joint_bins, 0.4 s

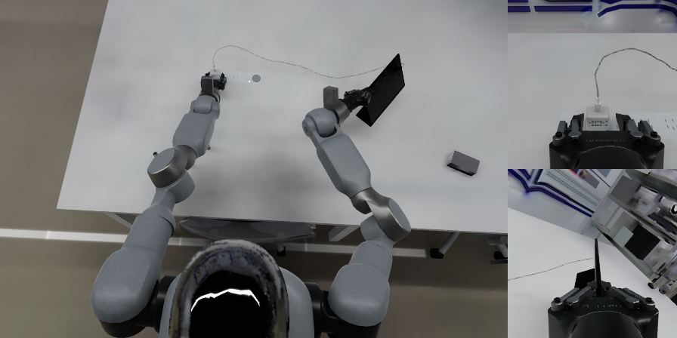R joints -23 65 -19 69 49 -37 72, 721 -417 205, 64 -73 -24, -52 -65 56, 7. L joints 8 -90 33 -4 -64 2 -5, 875 163 29, 87 0 -49, 0 -100 0, 52. Camera 15 -22 1240, 35 1 -94, 5 -100 1

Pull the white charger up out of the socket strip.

128 128 128 128 128 128 128 0 129 131 129 121 127 130 125 131
